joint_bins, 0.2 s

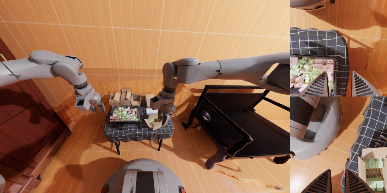R joints 55 -46 -101 -130 18 -56 77, 400 -101 216, 0 0 -100, 91 42 0, 27. L joints -35 84 80 -116 15 -49 -78, 471 329 226, 26 0 -97, -15 99 -4, 46. Base. Camera 40 23 649, 83 -2 -55, 0 -100 4

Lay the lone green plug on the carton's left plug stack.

128 128 128 128 128 128 128 60 128 128 128 128 128 128 128 97 136 130 128
